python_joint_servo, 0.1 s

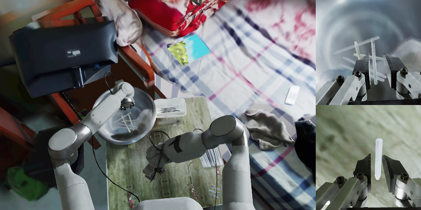R joints 20 78 -99 96 16 -31 -42, 314 7 14, 1 1 -100, 64 77 1, 19. L joints -16 -68 66 -57 -150 33 -62, 654 155 128, 16 5 -99, 27 -96 0, 18. Camera 75 16 1336, 44 -3 -90, -6 -100 0
right.servo_j([0.357, 1.365, -1.734, 1.677, 0.279, -0.540, -0.735])
right.gripper.move(0.019)
left.servo_j([-0.286, -1.191, 1.154, -0.991, -2.623, 0.567, -1.088])
left.gripper.move(0.018)

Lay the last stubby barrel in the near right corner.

right.servo_j([0.350, 1.365, -1.729, 1.665, 0.278, -0.539, -0.737])
right.gripper.move(0.000)
left.gripper.move(0.019)
